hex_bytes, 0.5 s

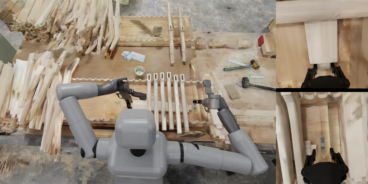R 409 1021 505, 2 90 44, 100 0 -4, 44. L -60 1099 520, 18 98 -1, -4 0 -100, 40. Camera 1117, -1 87 50, 100 1 0

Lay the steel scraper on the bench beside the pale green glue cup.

7FC8058038008008006527B67F97FF7FF7F78023D2
